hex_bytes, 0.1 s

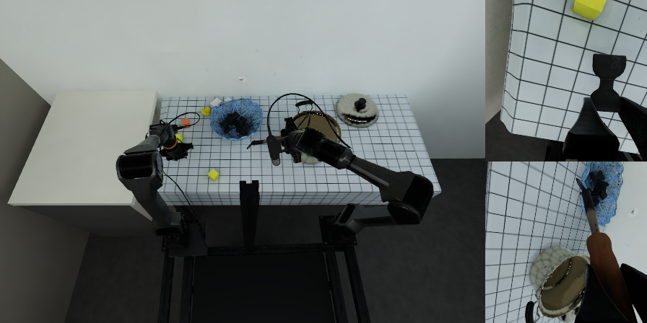R 130 732 458, -17 81 56, -23 -59 77, 30. L -281 930 503, 4 99 14, 97 -8 24, 33. Camera 1008, -2 89 46, 100 2 0

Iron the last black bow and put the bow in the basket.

800800800800800800FFF8018767F37D07F6864FFF
